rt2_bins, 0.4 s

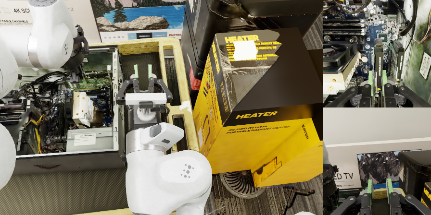R 476 39 344, 100 -6 2, -6 -100 -5, 28. L 613 248 119, -3 0 -100, 100 -1 -3, 16. Camera 77 39 957, 43 -5 -90, -11 -99 0

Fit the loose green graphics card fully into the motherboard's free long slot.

0 128 129 128 128 128 128 173 128 122 123 128 128 128 254
